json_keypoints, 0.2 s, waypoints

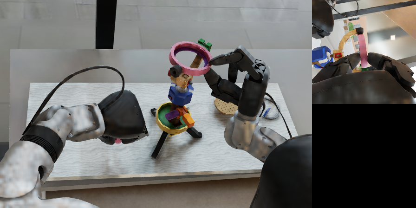R 341 -1 287, 35 92 17, 10 -21 97, 11, tips -18 90 121, -16 109 113, -53 60 56. L 307 146 102, 28 5 -96, 11 -99 -1, 11, tips 1 73 125, 0 91 128, 42 40 58. Camera -135 202 780, 61 -16 -78, -8 -99 14
{"right": {"points": [299.1, -112.2, 267.2, 339.4, 1.8, 271.9, 342.6, -4.8, 302.2], "thumb": [-18.1, 90.1, 121.2], "index": [-16.2, 108.9, 113.3], "middle": [-53.4, 59.9, 56.5]}, "left": {"points": [273.3, 140.8, 217.2, 309.2, 130.6, 102.1, 305.8, 161.9, 102.6], "thumb": [0.8, 73.0, 125.4], "index": [-0.1, 91.0, 128.3], "middle": [42.3, 40.4, 58.4]}}

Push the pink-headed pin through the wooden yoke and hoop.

{"right": {"points": [299.0, -112.1, 267.4, 340.1, 0.7, 277.3, 342.1, -3.5, 296.8], "thumb": [-18.1, 90.4, 121.1], "index": [-16.3, 109.4, 113.4], "middle": [-53.3, 59.9, 56.4]}, "left": {"points": [273.8, 152.2, 249.1, 304.4, 134.2, 134.0, 302.2, 154.0, 132.1], "index": [0.0, 91.1, 128.3]}}
